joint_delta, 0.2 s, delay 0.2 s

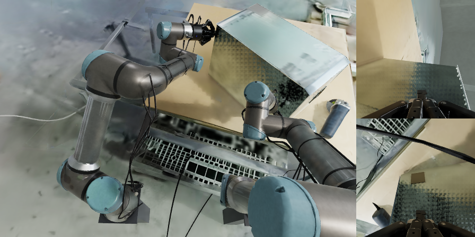R joints 81 -106 143 -152 -122 48, 377 -375 174, 27 -58 -77, 90 43 0, 0. L joints 63 -43 71 -184 -126 99, 785 -131 271, 38 -87 -32, 22 -25 94, 0. Camera -119 48 933, 51 1 -86, 2 -100 0

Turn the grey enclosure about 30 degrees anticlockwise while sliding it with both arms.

R469507502470517460500 L495499500498501500500
